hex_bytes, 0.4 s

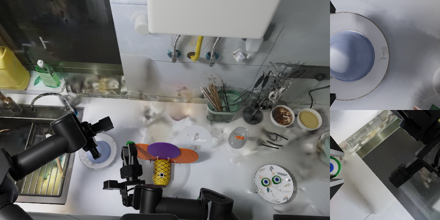R -128 1105 378, -17 -11 98, 66 -75 3, 35. L -284 1171 409, 12 99 6, 46 0 -89, 107. Camera 1252, 2 89 45, 100 -2 0

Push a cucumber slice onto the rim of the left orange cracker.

79F8097D3800800800FFF800800800800800800000
